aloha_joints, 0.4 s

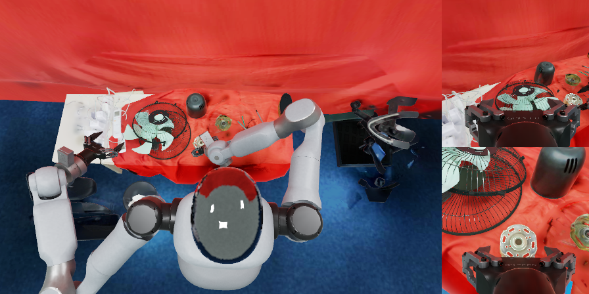R joints -161 -83 85 108 126 -2 51, 373 123 28, 39 32 -86, 63 -78 0, 102. L joints 142 -53 -112 -122 -53 34 51, 300 452 296, 75 -33 -57, -39 -92 1, 102. Camera -33 10 1287, 30 1 -95, 5 -100 0
[2.481, -0.922, -1.957, -2.134, -0.929, 0.591, 0.896, 1.00, -2.809, -1.454, 1.480, 1.877, 2.191, -0.037, 0.897, 1.00]

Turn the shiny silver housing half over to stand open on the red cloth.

[2.481, -0.922, -1.957, -2.134, -0.929, 0.591, 0.896, 1.00, -2.826, -1.476, 1.459, 1.828, 2.184, -0.032, 0.867, 0.60]
